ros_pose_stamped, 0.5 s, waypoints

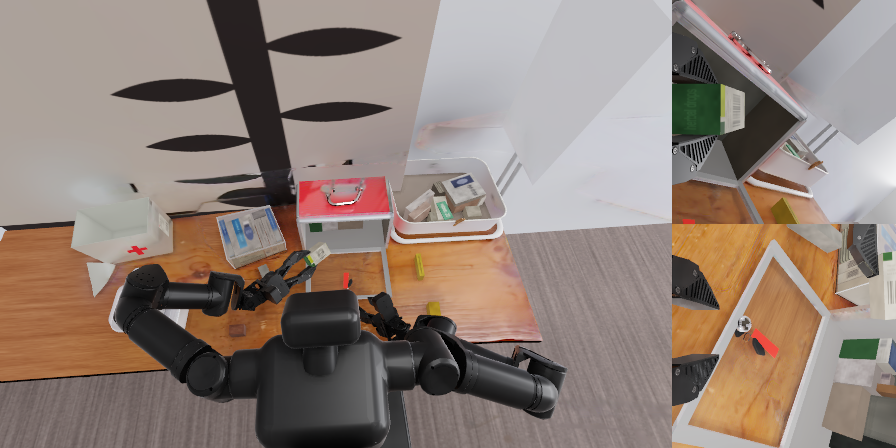R 268 -133 96, 61 39 -69, 49 -87 -5, 43. L 409 42 193, 62 -78 -7, -58 -40 -71, 43. Camera -146 -41 1357, 51 -1 -86, -6 -100 -2
right_pose: {position: {x: 0.2678, y: -0.1335, z: 0.0956}, orientation: {x: -0.890, y: -0.223, z: -0.376, w: 0.125}}
right_gripper: {position: 0.0432}
left_pose: {position: {x: 0.4094, y: 0.0415, z: 0.1932}, orientation: {x: 0.486, y: -0.545, z: 0.682, w: 0.036}}
left_gripper: {position: 0.0433}

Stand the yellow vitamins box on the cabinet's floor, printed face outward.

right_pose: {position: {x: 0.3249, y: -0.1174, z: 0.1650}, orientation: {x: -0.925, y: -0.017, z: -0.279, w: 0.256}}
right_gripper: {position: 0.0660}
left_pose: {position: {x: 0.4162, y: 0.0112, z: 0.1974}, orientation: {x: 0.417, y: -0.557, z: 0.717, w: 0.034}}
left_gripper: {position: 0.0383}
